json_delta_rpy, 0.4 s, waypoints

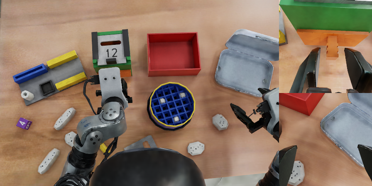R 239 -270 92, 72 34 -60, 42 -91 -2, 82. L 314 75 50, 76 1 -65, 5 -100 4, 33. Camera 113 16 689, 25 -1 -97, -4 -100 0

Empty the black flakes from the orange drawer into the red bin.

{"right": {"position": {"x": 0.0, "y": 0.0, "z": 0.1}}, "left": {"position": {"x": 12.1, "y": 1.5, "z": -8.0}, "rotation": {"roll": -0.2, "pitch": -0.5, "yaw": 0.4}, "grip": 0.00}}
